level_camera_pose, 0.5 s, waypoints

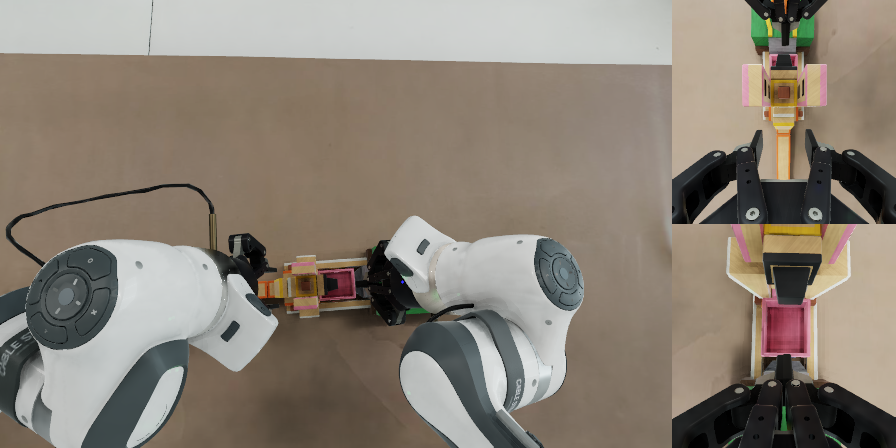R 62 712 8, -48 88 -3, -9 -2 100, 2. L -83 630 1, 27 96 1, 7 -1 -100, 48. Camera 864, 2 99 15, 100 -2 0
R515678252452588497491498600002 L479658250527596501507499400048

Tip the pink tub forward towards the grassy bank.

R513681252450587497494500600001 L480658250527596501507499400048
